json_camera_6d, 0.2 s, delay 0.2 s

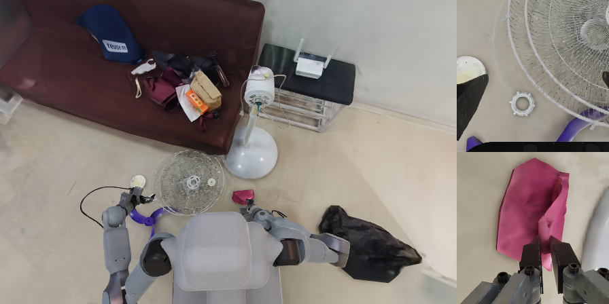R 121 317 1444, -20 -15 97, -19 -96 -19, 10. L -482 236 1327, 20 -24 95, 94 31 -12, 101. Camera 1556, -1 -33 -95
{"right": {"position": [0.121, 0.317, 1.444], "rotation": [-0.962, 0.221, -0.161, -0.189, -0.963, -0.192], "gripper": 0.010}, "left": {"position": [-0.482, 0.236, 1.327], "rotation": [0.265, -0.920, -0.287, 0.943, 0.310, -0.124], "gripper": 0.101}}

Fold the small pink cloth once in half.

{"right": {"position": [0.129, 0.334, 1.455], "rotation": [-0.962, 0.220, -0.159, -0.188, -0.963, -0.192], "gripper": 0.005}, "left": {"position": [-0.482, 0.236, 1.327], "rotation": [0.265, -0.920, -0.287, 0.943, 0.310, -0.124], "gripper": 0.101}}
